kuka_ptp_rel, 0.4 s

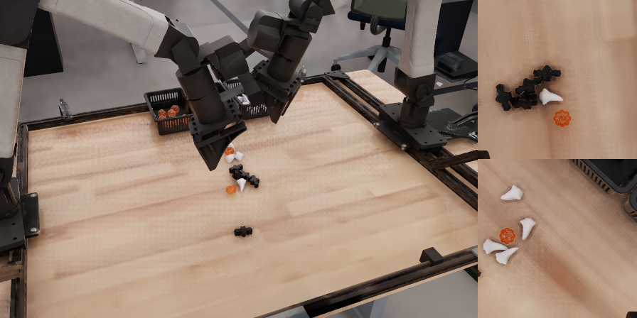R joints -2 97 67 -43 14 37, 63 -132 101, 28 25 -93, 68 -74 0, 38. L joints -9 110 81 -40 3 4, -33 66 87, -8 -34 -94, -99 15 3, 37. Camera -727 264 595, 77 -29 -57, -35 -94 0

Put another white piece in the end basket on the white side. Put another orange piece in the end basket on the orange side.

R: PTP_REL {A1 -0.58, A2 16.57, A3 18.77, A4 -5.12, A5 3.51, A6 12.00}
R: GRIP(41.4)
L: PTP_REL {A1 -1.02, A2 1.84, A3 0.05, A4 1.79, A5 -0.28, A6 -0.71}
L: GRIP(37.9)
